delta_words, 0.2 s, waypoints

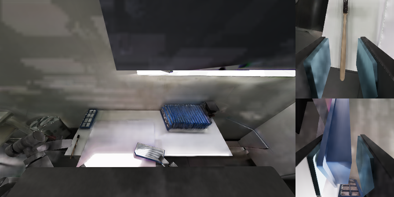R 84 752 190, -70 0 72, 0 -100 0, 25. L -536 671 256, -6 91 42, 99 -1 17, 25. Base. Camera 775, 0 70 71, 100 1 0

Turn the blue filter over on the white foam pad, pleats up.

R right 0 tipaway 0 open 18 L right 0 tipaway 0 close 1 B500500501
